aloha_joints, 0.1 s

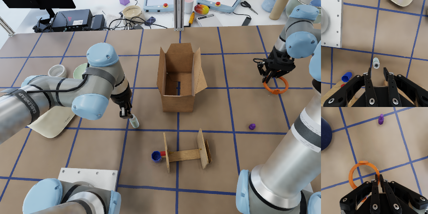R joints 73 -68 104 -119 -90 -181, 555 -411 61, -14 4 -99, 28 96 0, 11. L joints -97 -79 -132 -59 90 -105, 339 198 139, 0 0 -100, 99 14 0, 42. Camera 1 -2 775, 49 10 -87, 6 -100 -8
[-1.695, -1.372, -2.297, -1.033, 1.579, -1.834, 0.48, 1.270, -1.181, 1.813, -2.075, -1.569, -3.153, 0.12]

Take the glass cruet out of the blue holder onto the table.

[-1.695, -1.367, -2.297, -1.041, 1.578, -1.834, 0.48, 1.270, -1.181, 1.813, -2.075, -1.569, -3.153, 0.01]
